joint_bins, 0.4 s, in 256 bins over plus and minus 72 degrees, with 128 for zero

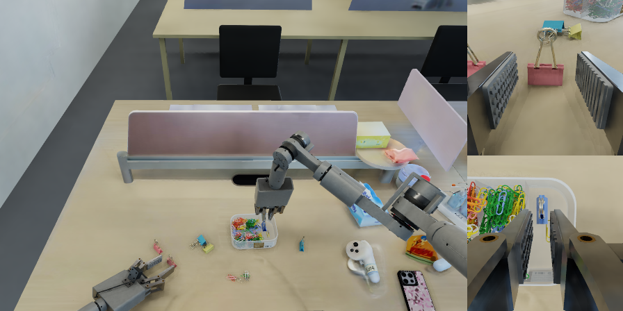R joints -27 85 58 -62 39 92 42, 593 -114 87, 25 2 -97, 6 -100 0, 13. L joints 89 86 -59 -92 1 4 -19, 454 197 32, 72 -64 -28, -67 -75 1, 44. Camera -91 15 918, 76 -2 -65, -2 -100 1

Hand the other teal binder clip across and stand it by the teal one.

128 128 128 128 128 128 128 45 106 106 143 97 112 185 117 145
